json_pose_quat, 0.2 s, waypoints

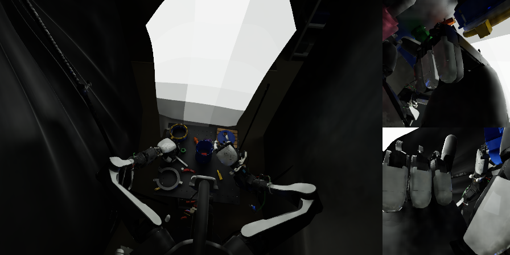R 464 -91 164, 48 53 -70, -31 -64 -70, 64, tips 36 116 70, 40 28 77, 22 74 4, 36 74 -10, 49 73 -28. L 452 159 12, -17 -65 -74, 89 -43 17, 8, tips 25 -87 80, 24 -51 82, 23 -73 23, 40 -70 12, 57 -68 2. Camera -108 38 1168, 56 4 -83, 11 -99 3
{"right": {"position": [0.464, -0.091, 0.164], "rotation": [0.346, -0.890, 0.243, -0.173], "gripper": 0.064, "thumb": [0.036, 0.116, 0.070], "index": [0.040, 0.028, 0.077], "middle": [0.022, 0.074, 0.004], "ring": [0.036, 0.074, -0.010], "little": [0.049, 0.073, -0.028]}, "left": {"position": [0.452, 0.159, 0.012], "rotation": [0.255, 0.805, 0.471, -0.256], "gripper": 0.008, "thumb": [0.025, -0.087, 0.080], "index": [0.024, -0.051, 0.082], "middle": [0.023, -0.073, 0.023], "ring": [0.040, -0.070, 0.012], "little": [0.057, -0.068, 0.002]}}

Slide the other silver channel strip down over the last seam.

{"right": {"rotation": [0.346, -0.890, 0.242, -0.173], "gripper": 0.070, "index": [0.040, 0.029, 0.077]}, "left": {"position": [0.452, 0.159, 0.014], "rotation": [0.251, 0.806, 0.471, -0.256], "gripper": 0.000}}
